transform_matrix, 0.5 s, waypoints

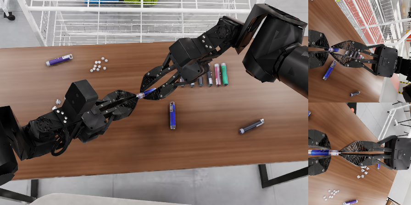R 449 -46 125, -24 68 -70, 87 46 15, 13. L 429 -13 137, 48 -72 -50, -83 -56 1, 3. Camera 145 -10 901, 34 -6 -94, -6 -100 5
right matrix: -0.423 0.874 -0.239 0.449 0.573 0.462 0.676 -0.046 0.702 0.150 -0.697 0.125; gripper: 0.013
left matrix: 0.283 -0.832 0.478 0.429 -0.412 -0.555 -0.722 -0.013 0.866 0.007 -0.500 0.137; gripper: 0.003

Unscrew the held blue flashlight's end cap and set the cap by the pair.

right matrix: -0.423 0.874 -0.240 0.448 0.572 0.463 0.677 -0.045 0.703 0.149 -0.695 0.126; gripper: 0.000
left matrix: 0.860 -0.189 0.474 0.429 0.256 -0.643 -0.722 -0.012 0.442 0.742 -0.504 0.138; gripper: 0.000
